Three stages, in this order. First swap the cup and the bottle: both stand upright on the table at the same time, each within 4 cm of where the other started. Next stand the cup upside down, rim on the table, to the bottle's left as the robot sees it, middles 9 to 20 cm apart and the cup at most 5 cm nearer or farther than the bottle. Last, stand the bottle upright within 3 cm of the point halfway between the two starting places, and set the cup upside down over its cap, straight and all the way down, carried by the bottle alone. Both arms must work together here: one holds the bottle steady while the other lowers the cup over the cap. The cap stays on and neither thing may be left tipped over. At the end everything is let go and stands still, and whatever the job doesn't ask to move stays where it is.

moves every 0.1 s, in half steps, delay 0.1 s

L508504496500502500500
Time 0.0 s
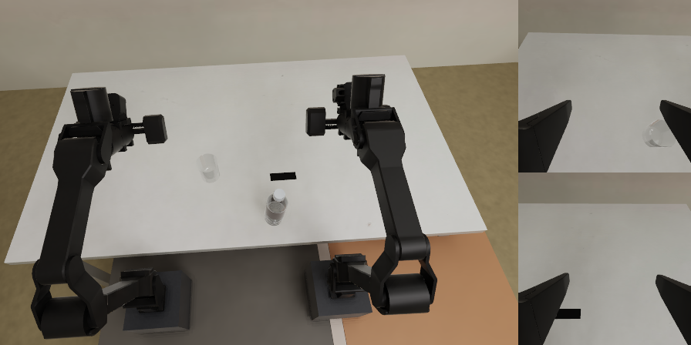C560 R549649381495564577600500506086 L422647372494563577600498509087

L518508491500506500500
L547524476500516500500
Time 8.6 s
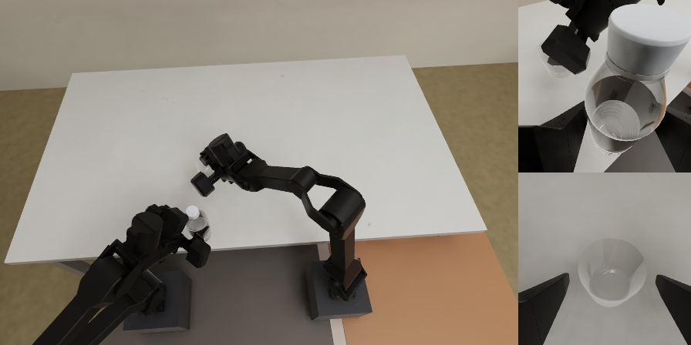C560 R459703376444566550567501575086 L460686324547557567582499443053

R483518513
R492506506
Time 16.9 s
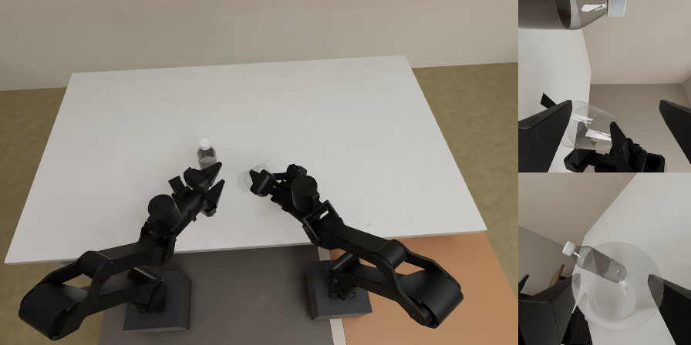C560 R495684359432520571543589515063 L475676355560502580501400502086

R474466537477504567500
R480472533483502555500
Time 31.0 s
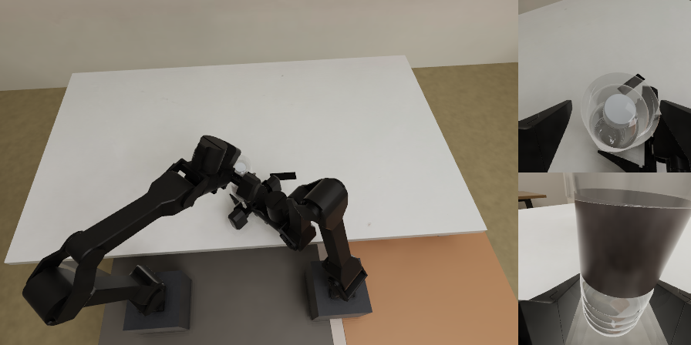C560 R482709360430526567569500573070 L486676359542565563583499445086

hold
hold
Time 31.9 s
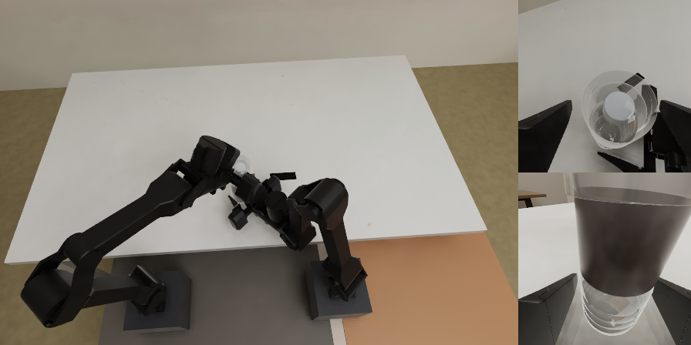C560 R482709360430525567569500573076 L485674357542566562583499445086

R517490481496500496509 L456444460500498500500
R529482471494500494500 L442440459500496500500
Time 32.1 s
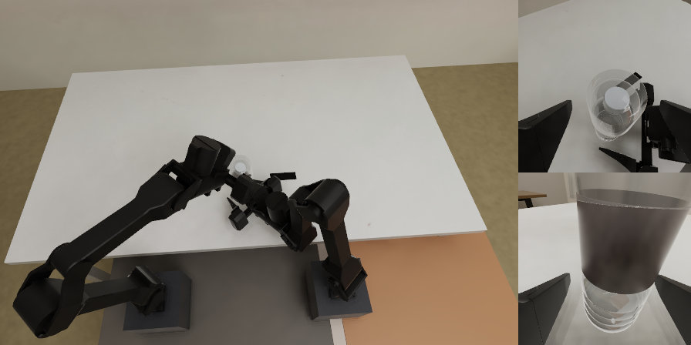C560 R484707358430526566569500573083 L481669353542566563584499445086

R540474462492500490500 L436446463500494500500
R546466456492500490500 L438454471500492500500
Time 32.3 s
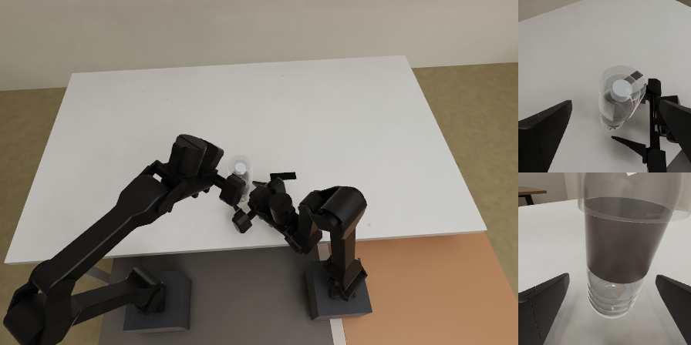C560 R488704355431530566569500573086 L475662349541566564585499447086

R546468456490500491500 L461472484
R542466458492500490500 L484486493
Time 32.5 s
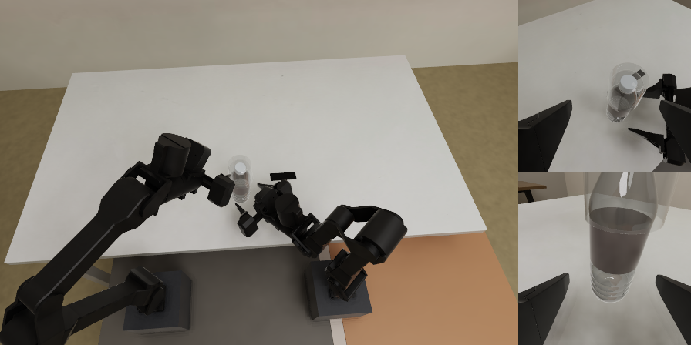C560 R492701350432534565569500573086 L470659348539566565586499449086

R527476473494500494500 L496496498
R515488485 L498498498
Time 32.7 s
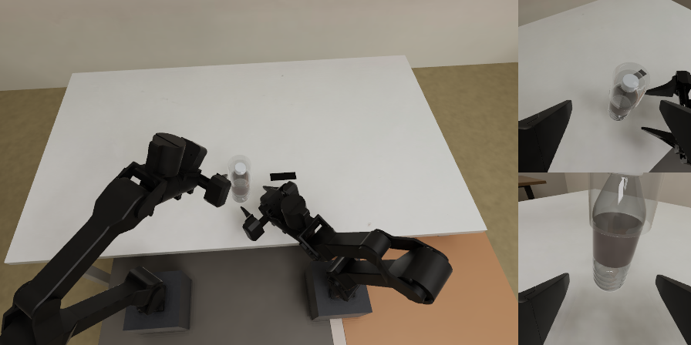C560 R496699346433539563569500573086 L469659348539566565586499449086

R506492496
R502498500
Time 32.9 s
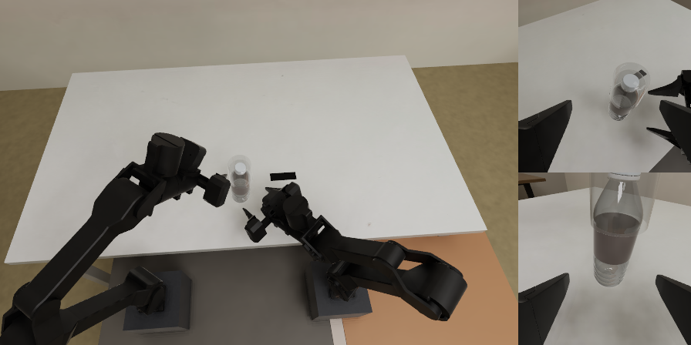C560 R496698346433538564569500573086 L469659347539566565586499449086

hold
hold
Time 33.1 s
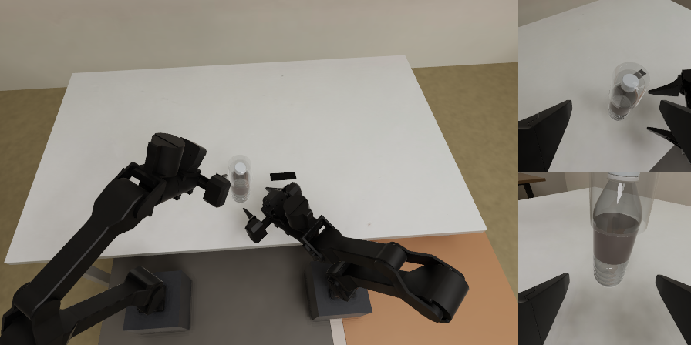C560 R496698346433538564569500572086 L469659347539566565586499449086

hold
hold
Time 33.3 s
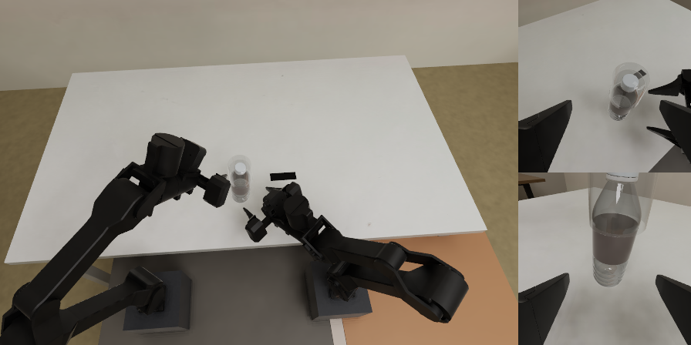C560 R496698346433538564569500572086 L469659347539566565586499449086

hold
hold
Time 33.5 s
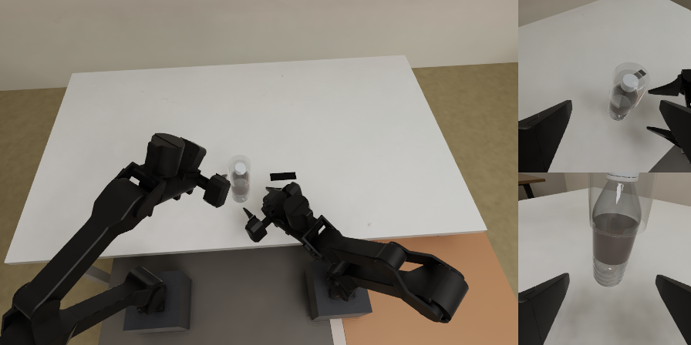C560 R496698346433538564569500572086 L469659347539566565586499449086

hold
hold
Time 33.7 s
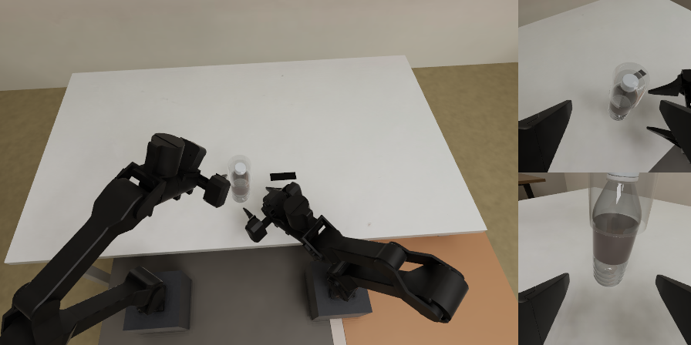C560 R496698346433538564569500572086 L469659347539566565586499449086

hold
hold
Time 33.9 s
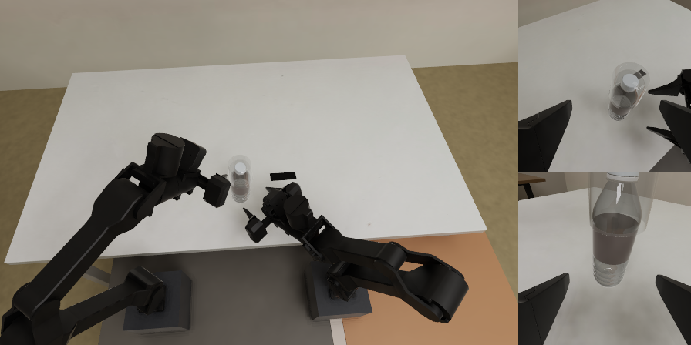C560 R496698346433538564569500572086 L469659347539566565586499449086

hold
hold
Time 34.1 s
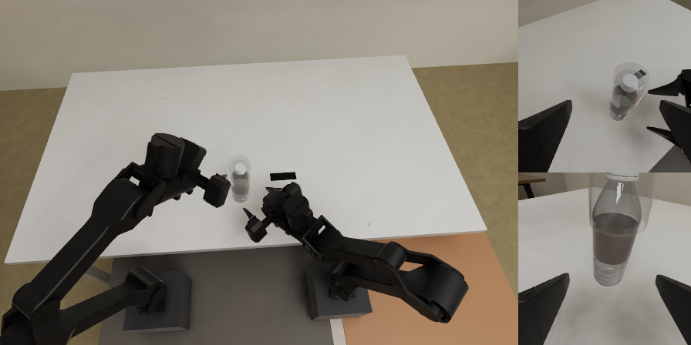C560 R496698346433538564569500572086 L469659347539566565586499449086

hold
hold
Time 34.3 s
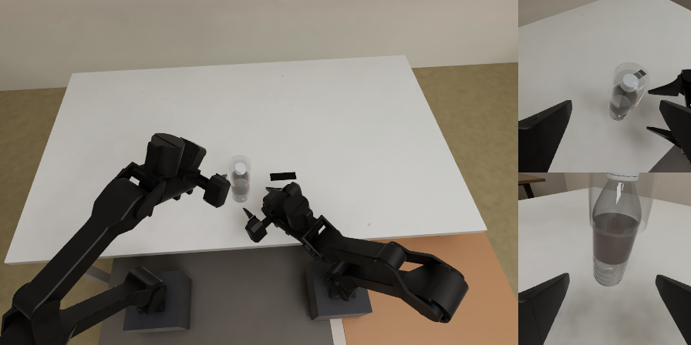C560 R496698346433538564569500572086 L469659347539566565586499449086

done
